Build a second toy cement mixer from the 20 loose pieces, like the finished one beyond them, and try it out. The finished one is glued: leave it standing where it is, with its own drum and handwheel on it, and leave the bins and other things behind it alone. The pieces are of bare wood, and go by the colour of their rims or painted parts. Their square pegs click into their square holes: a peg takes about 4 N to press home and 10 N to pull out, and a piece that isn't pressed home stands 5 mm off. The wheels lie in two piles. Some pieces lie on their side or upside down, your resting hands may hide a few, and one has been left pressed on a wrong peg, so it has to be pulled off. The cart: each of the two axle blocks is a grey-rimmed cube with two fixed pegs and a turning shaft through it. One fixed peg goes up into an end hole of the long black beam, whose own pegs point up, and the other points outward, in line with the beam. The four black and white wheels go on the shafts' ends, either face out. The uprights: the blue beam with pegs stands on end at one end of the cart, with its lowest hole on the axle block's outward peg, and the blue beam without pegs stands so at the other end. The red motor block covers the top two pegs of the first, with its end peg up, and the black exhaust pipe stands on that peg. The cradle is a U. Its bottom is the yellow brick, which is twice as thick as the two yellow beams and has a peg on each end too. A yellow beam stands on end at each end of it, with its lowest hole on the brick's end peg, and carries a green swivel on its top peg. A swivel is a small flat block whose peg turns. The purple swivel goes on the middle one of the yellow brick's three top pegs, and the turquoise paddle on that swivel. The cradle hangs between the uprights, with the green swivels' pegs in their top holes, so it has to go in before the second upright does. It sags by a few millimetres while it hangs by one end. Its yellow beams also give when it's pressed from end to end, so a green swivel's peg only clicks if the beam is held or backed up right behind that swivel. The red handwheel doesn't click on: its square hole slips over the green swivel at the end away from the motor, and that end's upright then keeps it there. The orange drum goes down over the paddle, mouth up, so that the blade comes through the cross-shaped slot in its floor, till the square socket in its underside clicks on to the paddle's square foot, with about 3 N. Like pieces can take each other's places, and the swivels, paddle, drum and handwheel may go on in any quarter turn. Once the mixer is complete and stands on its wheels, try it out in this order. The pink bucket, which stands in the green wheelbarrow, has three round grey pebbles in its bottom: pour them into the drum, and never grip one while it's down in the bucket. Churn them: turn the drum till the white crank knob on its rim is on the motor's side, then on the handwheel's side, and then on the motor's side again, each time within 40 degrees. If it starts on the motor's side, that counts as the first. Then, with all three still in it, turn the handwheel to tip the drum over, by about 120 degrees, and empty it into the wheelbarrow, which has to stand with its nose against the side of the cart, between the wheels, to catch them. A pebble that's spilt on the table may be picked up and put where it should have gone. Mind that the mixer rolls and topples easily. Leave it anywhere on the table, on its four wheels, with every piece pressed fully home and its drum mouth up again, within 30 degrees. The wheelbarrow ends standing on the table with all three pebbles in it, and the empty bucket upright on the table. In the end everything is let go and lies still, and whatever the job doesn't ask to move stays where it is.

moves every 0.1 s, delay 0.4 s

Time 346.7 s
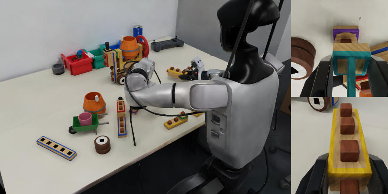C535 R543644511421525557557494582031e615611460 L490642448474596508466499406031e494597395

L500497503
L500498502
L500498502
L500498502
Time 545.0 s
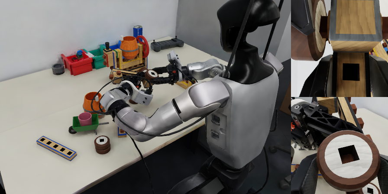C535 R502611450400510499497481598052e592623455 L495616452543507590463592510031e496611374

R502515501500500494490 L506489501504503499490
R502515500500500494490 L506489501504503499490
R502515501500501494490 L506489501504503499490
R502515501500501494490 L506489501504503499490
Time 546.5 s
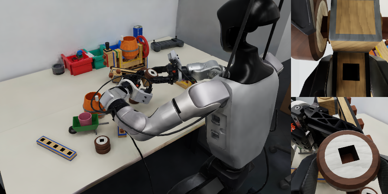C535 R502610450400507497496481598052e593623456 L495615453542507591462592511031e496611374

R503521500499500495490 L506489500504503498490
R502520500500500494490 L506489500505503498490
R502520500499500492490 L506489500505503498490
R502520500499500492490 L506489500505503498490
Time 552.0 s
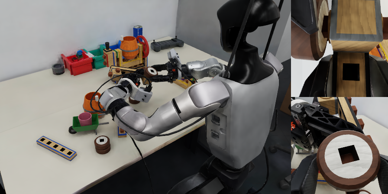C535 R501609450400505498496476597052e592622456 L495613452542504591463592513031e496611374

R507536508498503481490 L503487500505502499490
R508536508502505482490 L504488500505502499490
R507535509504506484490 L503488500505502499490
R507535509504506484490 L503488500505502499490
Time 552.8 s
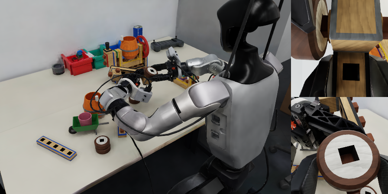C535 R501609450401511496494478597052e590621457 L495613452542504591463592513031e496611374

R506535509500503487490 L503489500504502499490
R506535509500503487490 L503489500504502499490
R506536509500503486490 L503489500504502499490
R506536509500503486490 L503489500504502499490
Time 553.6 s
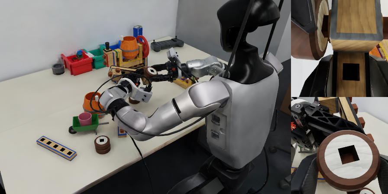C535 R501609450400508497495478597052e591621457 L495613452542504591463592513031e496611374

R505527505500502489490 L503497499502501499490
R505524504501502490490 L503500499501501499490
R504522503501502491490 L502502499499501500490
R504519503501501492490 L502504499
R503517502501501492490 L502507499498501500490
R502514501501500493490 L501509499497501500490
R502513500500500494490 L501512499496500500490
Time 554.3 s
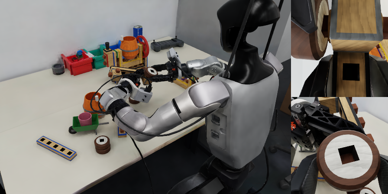C535 R502609450400509497495478597052e591621457 L495613452542503591464592514031e496611374

R501510499500500495490 L501515499495500501490
R501508498500500496490 L500516499494500501490
R501506498500500497490 L501519499493500501490
R501505498 L501517499493500501490
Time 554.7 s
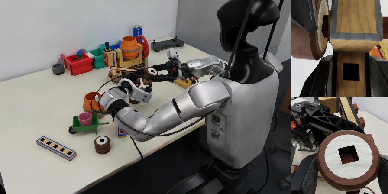C535 R502609449401510497495476597052e591621457 L495613452542502590464592514031e496611374

R501505498 L500515499494499501490
R500505499 L500515499494499501490
R500505499 L500515499494499501490
R500505499 L500515499494500501490
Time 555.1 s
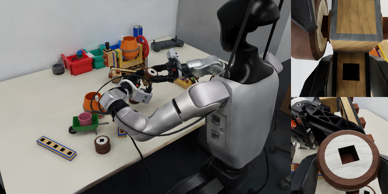C535 R502609449401511497494476597052e591621457 L495614452543503590465593514031e496611374

R500506499 L500515499495500501490
R500505499 L500515499495499501490
R500505499 L500515499494499501490
R501506499 L500515499494499501490
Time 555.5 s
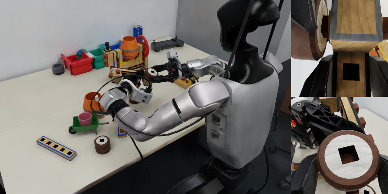C535 R502609449401511497494476597052e591621457 L495614452543504590465593513031e496611374

R501505499 L500515499494499501490
R500505499 L500514499495499501490
R500502499500499499490 L498514499495499501490
R500499498 L496514499495498501490
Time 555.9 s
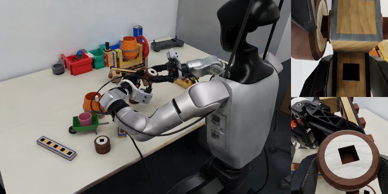C535 R502609449401511497494476597052e591621457 L495614452543503590465593513031e496611374

L497514498495498501490
L497515499494498501490
L497515499494498501490
R501502499 L497516499494498501490
R501502499 L497516499494498501490
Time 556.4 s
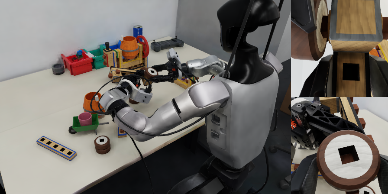C535 R502609449401511497494476597052e591621457 L495614452543502590465593514031e496611374

L497516499494498501490
L497516499494498501490
L497516499494498501490
L497514500494498501490
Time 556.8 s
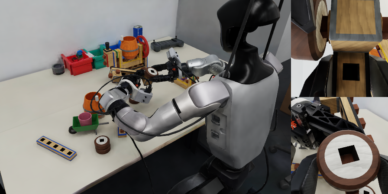C535 R502609449401512497494476597052e590621457 L495614452543502590465593514031e496611374

L497512500495498501490
L497510500496499501490
R499498500 L497508499497499501490
R499498500 L497508499497499501490
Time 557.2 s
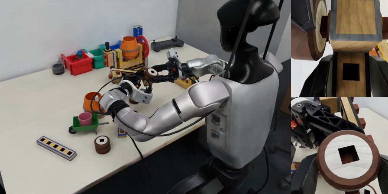C535 R502610449401513497494476597052e590621457 L495615452543503590466593513031e496611374

L497507500497499502490
L497507500497499502490
L497507500497499502490
L498507499497499501490
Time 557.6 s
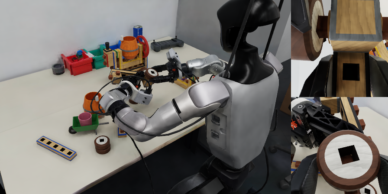C535 R502610449401513497494476597052e590621457 L495615452543504590466593512031e496611374

L498507499497499501490
L498507499497499501490
L498507499497499501490
L498507499497499501490
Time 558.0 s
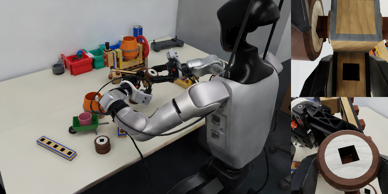C535 R502610449401513497494476597052e590621457 L495615452543505590465593512031e496611374

L498507499498499501490
L498506499
L498505499
L498501500
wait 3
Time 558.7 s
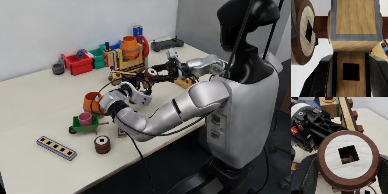C535 R502609449401512496493476597052e590621457 L495617452543507590465593510031e496611374

R508495500
R515488501499501499490
R528501509497503494490
R536520519495505490490
R546537527494506486490
R549540528493505485490
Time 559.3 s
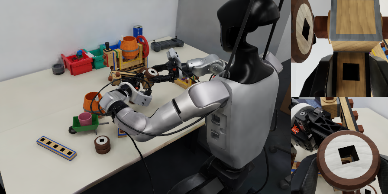C535 R503608449401513496493476597052e592621457 L495617451543507590465593509031e496611374

R550542527493505486490
R548542527493505487490
R543546525495504489490
R538550526497504489490
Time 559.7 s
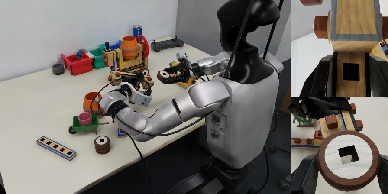C535 R518620457405530502497484599052e605620456 L494617452542507590465593510031e496611374

R529546521498503492490
R523542516499503493490
R514526509500501496490
R507513505
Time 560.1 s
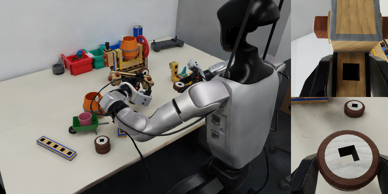C535 R534637465411545503500493600052e620618452 L494617452542507590465593510031e496611374

R503503501
R502502500
R502501500
R502502500
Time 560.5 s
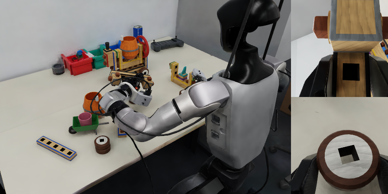C535 R539647469413549505502494600052e624618449 L494617452542507590465593510031e496611374

R502501500
R502501500
R502502500
R502502500
R502502500
R502502500
R502502500
R502501500
R502501500
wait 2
R501508500
R501515500
R501518500
R500517500
R500513500
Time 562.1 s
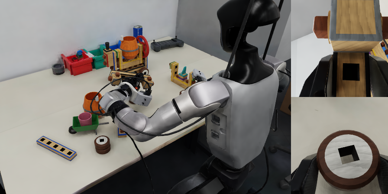C535 R540648469413550504502494600052e624618448 L494617452542507590465593510031e496611374

R500511499
R500506499
R500505499
R502505499
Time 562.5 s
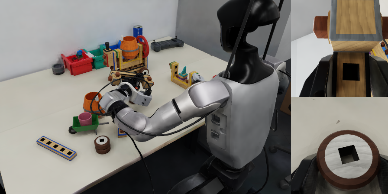C535 R540654470413550505502494600052e623620447 L494617452542507590465593510031e496611374

R502505499
R502504499
R502505499
R502504499
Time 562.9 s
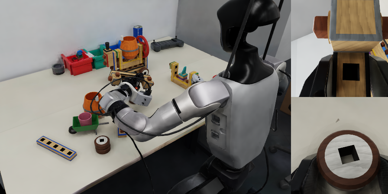C535 R539654470413548505502493600052e623620447 L494617452542507590465593510031e496611374

R502504499
R502504499
R502505499
R502504499
R502504499
R502504499
R502504499
R502504499
R502504499
R502504499
R502504499
R501503499
R501503499499501498515
R501503499499501498515
R501503498499500499513
R502503497
R502503498
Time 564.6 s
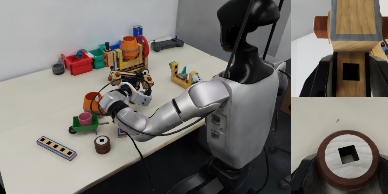C535 R539654470413548505502493600052e623620447 L494617452542507590465593510031e496611374

R502504498
R502504498
R502504498
R502504498
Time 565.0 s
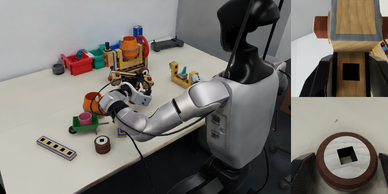C535 R539654470413549506502493600064e623620447 L494617452542507590465593510031e496611374

R502504498
R502504498
R502504498
R502504498
R502504498
R502504498
R511497498 L510501499501504504490
R519491497 L519502498502509507490
R523474497496497498500 L533504496503516512490
R519457498494494499500 L539507494503520515490
R502436496489486500494 L546508493504523518490
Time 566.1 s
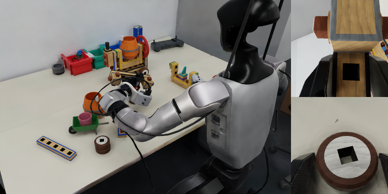C535 R540654470413549505502493600065e624619447 L495617452543507590464593510031e496611374

R490427493483481499494 L548509493504524519490
R485424491479477498490 L550509493504525520490
R490429489477477495494 L550509493504526519490
R492433489476478493491 L551510492504526519490
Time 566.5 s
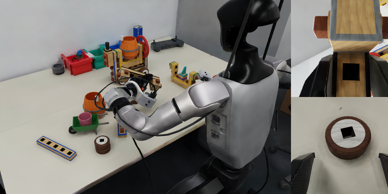C535 R548645469416555496495500600063e627611450 L507618450560511580453585523031e496611376

R493435491476478492494 L550511492504525519490
R494444492477481492493 L548511492504524518490e497488519
R494452496481484493500 L545511492504523517490e497485522
R492475493488490495500 L538511493503520514490
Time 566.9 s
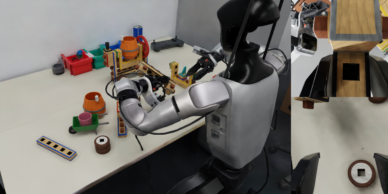C535 R542621467423554464469518593053e618600462 L521619449575521563445573541031e495609379

R488492489494495498500 L534510493502517511490
R492500491 L520508497501510507490
R494497496 L509505498500504504490e500495506
R497492499501500504500 L501504500e499496501
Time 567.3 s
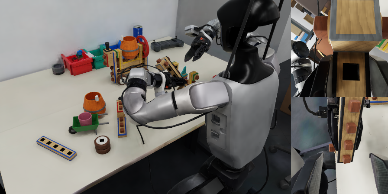C535 R537602462441547434450543575046e603590469 L538621447584537539447557563031e494605387

R497492500501500504500e502494500
R497491500501499504500 L502500501
R497492500501499504500
R497493500501500504500
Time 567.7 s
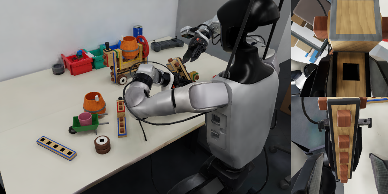C535 R536604460444547432451547574046e600589469 L542622446585542532448553567031e494604390

R497492500501500504500
R497492501501500504500
R497492501501500504500
R497492501501500504500
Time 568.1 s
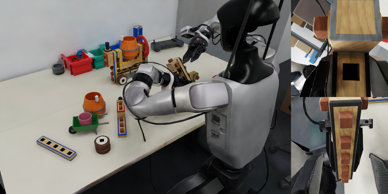C535 R536604460444547432451547573046e600588469 L542623446585542532448553567031e494603390

R497492501501500504500
R497492501501500504500
R497492501501500504500
R497492501501499503500
R498494501
R499497500
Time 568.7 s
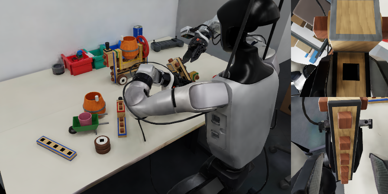C535 R536604460443547432451547573046e600588469 L543622447585542532448553567031e494603390

hold
hold
R494506493500500500500
R488511486
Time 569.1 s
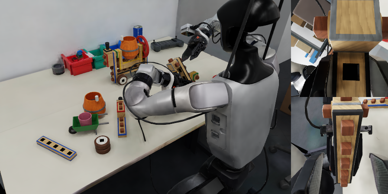C535 R535602460442546433450545574046e600588469 L543622447585542532448553567031e494603390

R486511482
R487508483
R490506486
R491506487
R495503492
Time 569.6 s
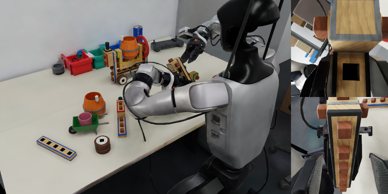C535 R532605457442546433450545574046e599590470 L543622447585542532448553567031e494603390

R497501496
hold
hold
R500499499499500500460
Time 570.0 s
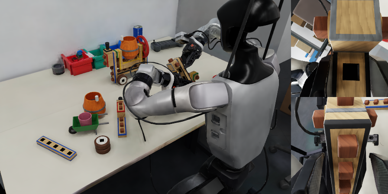C535 R529608453442546433450545574046e597593470 L543622447585542532448553567031e494603390

R500499499499500500460
R500499499499501500468
R500500500500501501469
R500499500500500501469
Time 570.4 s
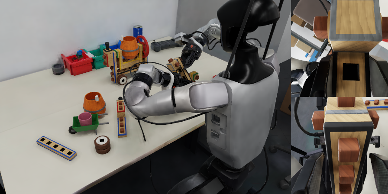C535 R529608452442546432450545574032e596593469 L543623447585542532448553567031e494603390

R499499500500500501469
hold
hold
hold
